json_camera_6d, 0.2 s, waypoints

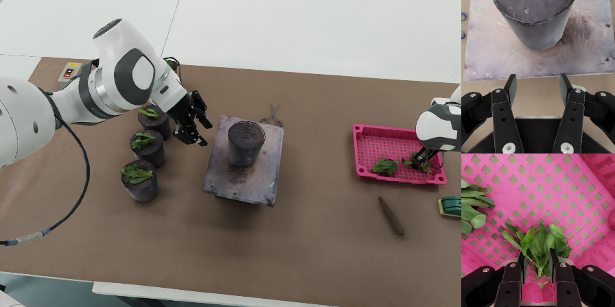R 564 28 987, 1 55 84, 80 -51 32, 26. L -66 -50 860, 49 56 67, -21 82 -53, 55. Camera 864, -1 -55 -84
{"right": {"position": [0.564, 0.028, 0.987], "rotation": [-0.601, -0.664, 0.445, 0.799, -0.508, 0.322], "gripper": 0.026}, "left": {"position": [-0.066, -0.050, 0.860], "rotation": [0.846, -0.124, -0.518, -0.206, 0.820, -0.533], "gripper": 0.055}}

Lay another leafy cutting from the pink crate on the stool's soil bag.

{"right": {"position": [0.563, 0.016, 0.970], "rotation": [-0.601, -0.664, 0.445, 0.799, -0.507, 0.323], "gripper": 0.026}, "left": {"position": [-0.066, -0.050, 0.860], "rotation": [0.847, -0.124, -0.518, -0.206, 0.821, -0.533], "gripper": 0.056}}
